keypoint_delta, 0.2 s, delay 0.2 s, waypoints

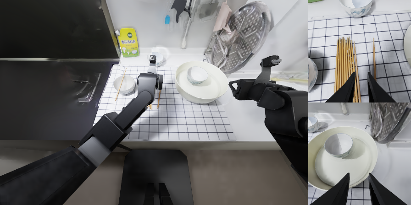R 337 308 268, -2 56 83, 100 0 2, 33. L -3 390 357, 9 73 68, 99 -1 -13, 20. Base. Camera 483, 0 86 50, 100 0 0

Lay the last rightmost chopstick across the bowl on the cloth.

R500500500495501499504502499 L532527499496500501487500498 B500500500
